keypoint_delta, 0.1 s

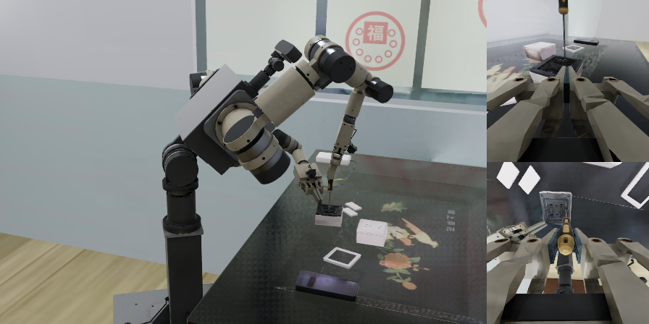R 283 673 1743, -25 97 4, -19 -1 -98, 19. L 259 803 1827, 19 28 -94, -98 1 -20, 0. Base. Camera 856, 0 34 94, 100 0 0

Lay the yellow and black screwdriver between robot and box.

R500502500496499481504500519 L500502500500501500500502500 B500500500
